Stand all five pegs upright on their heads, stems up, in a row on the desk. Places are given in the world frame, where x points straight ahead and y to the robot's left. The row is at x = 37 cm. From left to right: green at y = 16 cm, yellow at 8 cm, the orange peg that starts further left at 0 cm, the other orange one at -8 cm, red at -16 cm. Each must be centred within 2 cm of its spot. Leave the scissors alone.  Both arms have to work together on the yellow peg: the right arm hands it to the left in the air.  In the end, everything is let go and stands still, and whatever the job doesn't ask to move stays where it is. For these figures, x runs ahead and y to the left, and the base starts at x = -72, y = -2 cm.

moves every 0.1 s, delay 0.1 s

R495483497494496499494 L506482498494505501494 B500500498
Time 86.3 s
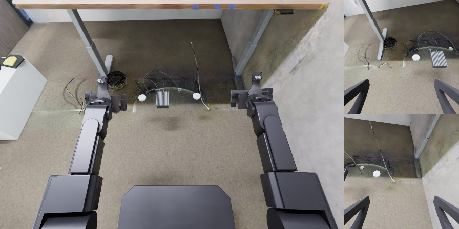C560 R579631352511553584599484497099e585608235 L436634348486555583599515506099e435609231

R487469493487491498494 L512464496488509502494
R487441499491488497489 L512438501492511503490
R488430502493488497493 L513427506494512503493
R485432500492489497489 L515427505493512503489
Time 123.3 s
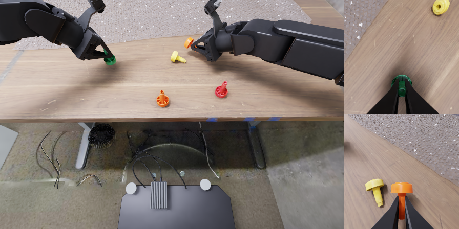C560 R515580359431551551559500581008e612535294 L454577344544582537564500423009e381512275

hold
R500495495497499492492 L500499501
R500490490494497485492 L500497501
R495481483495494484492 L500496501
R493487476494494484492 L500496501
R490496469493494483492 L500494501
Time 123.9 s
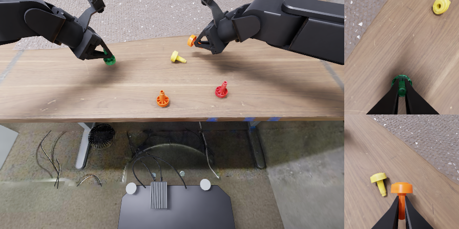C560 R518575354444571543556495583008e611528296 L454577344544582537564500423009e381511275

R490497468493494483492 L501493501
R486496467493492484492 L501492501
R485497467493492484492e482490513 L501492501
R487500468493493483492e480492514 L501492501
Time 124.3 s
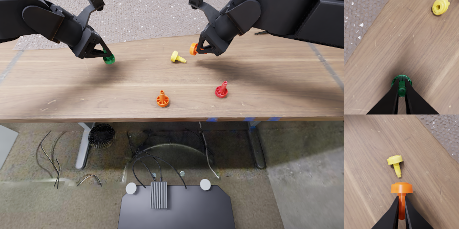C560 R519575343463588531550491586008e607520299 L454576344544582537564500423009e380511275

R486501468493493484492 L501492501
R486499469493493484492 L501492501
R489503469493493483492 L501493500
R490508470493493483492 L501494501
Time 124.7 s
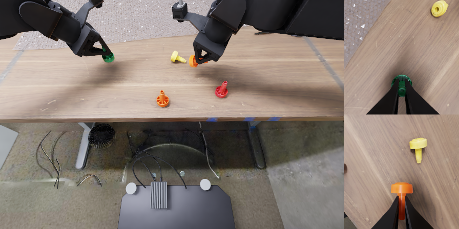C560 R518575331485597519543489590008e600515303 L454574344544582537564500423009e380510274

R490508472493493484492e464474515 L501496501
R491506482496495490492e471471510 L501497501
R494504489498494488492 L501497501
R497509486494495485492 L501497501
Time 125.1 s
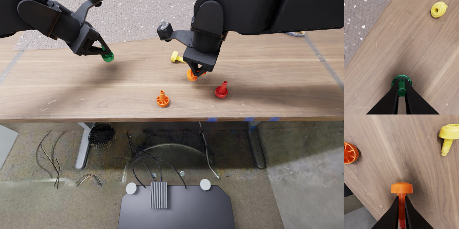C560 R517576324502599510536490593008e589506307 L454573344544582537564500423009e380510274

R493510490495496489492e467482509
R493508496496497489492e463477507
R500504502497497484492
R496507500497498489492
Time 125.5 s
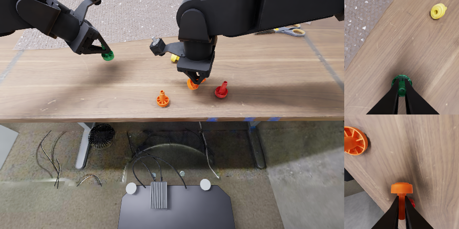C560 R516578319520598502529492595008e579500310 L454573344544582537564500423009e380510274

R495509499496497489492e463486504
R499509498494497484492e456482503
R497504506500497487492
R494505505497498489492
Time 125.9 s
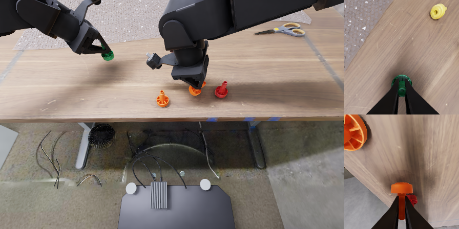C560 R515581317535594497523495597008e566495311 L454573344544582537564500423009e380510274

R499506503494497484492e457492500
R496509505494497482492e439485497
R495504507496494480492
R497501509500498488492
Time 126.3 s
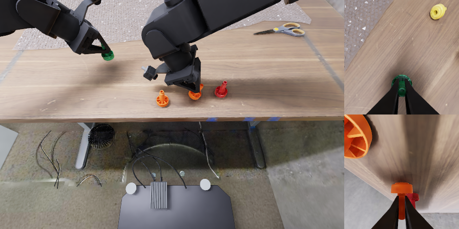C560 R516583315556582488517503598008e552492311 L454573344544582537564500423009e380510274

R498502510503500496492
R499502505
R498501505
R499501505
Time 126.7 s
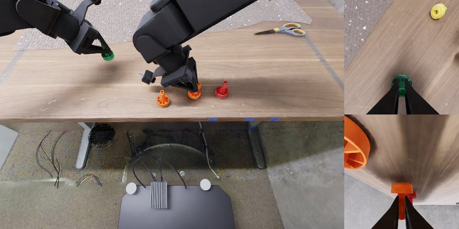C560 R516583316559580489517501599008e544490309 L454573344544582537564500423009e380510274

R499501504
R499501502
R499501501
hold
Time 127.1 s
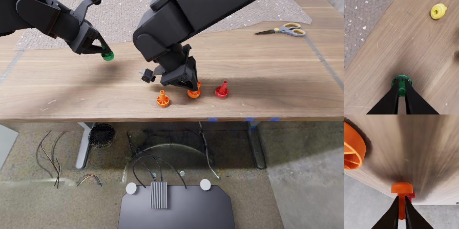C560 R516583317559580489517501598008e544490309 L454573344544582537564500423009e380510274

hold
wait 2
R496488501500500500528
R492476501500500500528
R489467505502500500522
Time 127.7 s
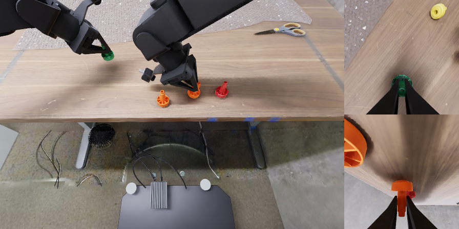C560 R515579317558580488518502598031e543487308 L454573344544582537564500423009e380510274

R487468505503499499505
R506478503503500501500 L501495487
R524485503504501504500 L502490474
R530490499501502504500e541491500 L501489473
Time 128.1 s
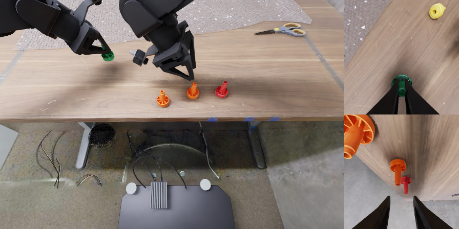C560 R514570319555583491518498598035e544478304 L455571340544582537564500423009e379510272

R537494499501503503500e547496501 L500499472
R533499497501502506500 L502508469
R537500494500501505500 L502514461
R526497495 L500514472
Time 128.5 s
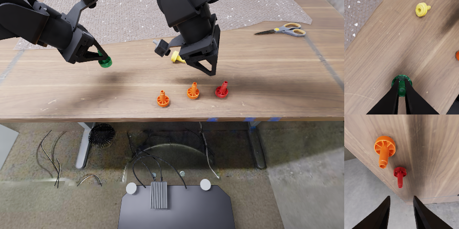C560 R528569321550586491523496597035e560475303 L456569330545580539565502424009e376509267

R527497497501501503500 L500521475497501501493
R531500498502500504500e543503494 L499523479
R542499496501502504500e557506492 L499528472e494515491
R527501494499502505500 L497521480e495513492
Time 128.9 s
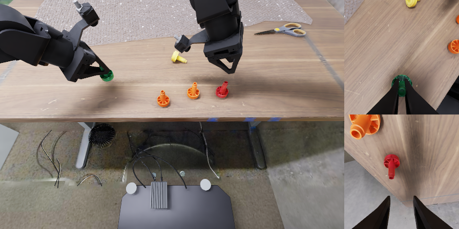C560 R541567323546589494526493596035e573475301 L457576322544581538564501423009e374511264

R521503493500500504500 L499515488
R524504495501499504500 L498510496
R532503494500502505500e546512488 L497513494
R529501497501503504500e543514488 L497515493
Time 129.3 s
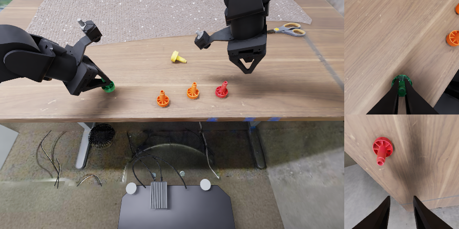C560 R551568323542591496528492596035e587476298 L458579319545581538564500423009e374514263

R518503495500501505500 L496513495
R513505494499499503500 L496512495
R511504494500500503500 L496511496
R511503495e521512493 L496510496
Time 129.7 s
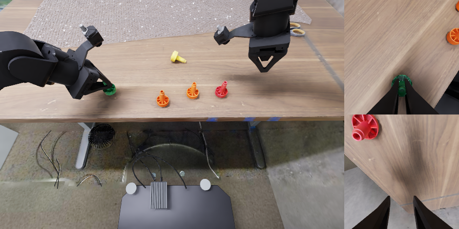C560 R558568323536593496531492595035e598479294 L458581319545581538564500423009e374515263

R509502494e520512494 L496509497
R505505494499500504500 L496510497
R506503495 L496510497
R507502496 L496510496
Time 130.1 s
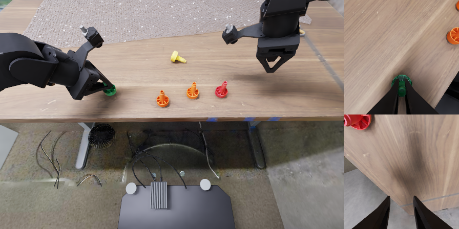C560 R561569323535594496532492594035e603482292 L458581318545581537564500423009e374515263

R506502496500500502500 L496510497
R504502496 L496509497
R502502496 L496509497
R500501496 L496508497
